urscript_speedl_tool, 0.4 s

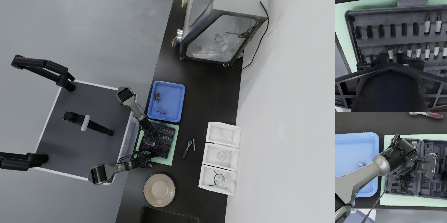R -127 1307 40, 10 94 34, 99 -5 -15, 0. L -95 1295 166, 4 100 -1, 94 -4 -34, 17. Camera 1337, 1 97 26, 100 -1 0

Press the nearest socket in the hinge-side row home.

speedl(in_tool([0.000, 0.001, 0.000, 0.00, 0.00, 0.00]), a=5) # right
rq_move(255) # right
speedl(in_tool([0.003, 0.027, -0.008, -0.50, 0.02, 0.68]), a=5) # left
rq_move(204) # left
